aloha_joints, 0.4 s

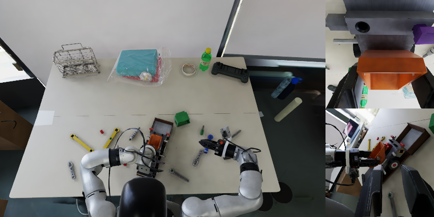R joints -64 -95 84 20 110 29 71, 286 -218 160, 43 86 -26, 48 -46 -74, 23. L joints -80 40 -74 -17 44 -21 -74, 286 -3 79, 47 -17 -87, 32 95 -1, 52. Camera -5 -37 995, 48 -2 -88, -3 -100 1
[-1.401, 0.692, -1.293, -0.291, 0.774, -0.371, -1.294, 0.62, -1.111, -1.656, 1.466, 0.341, 1.927, 0.500, 1.234, 0.27]

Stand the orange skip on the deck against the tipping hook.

[-1.412, 0.672, -1.308, -0.289, 0.766, -0.345, -1.305, 0.14, -1.111, -1.656, 1.466, 0.341, 1.927, 0.500, 1.234, 0.27]
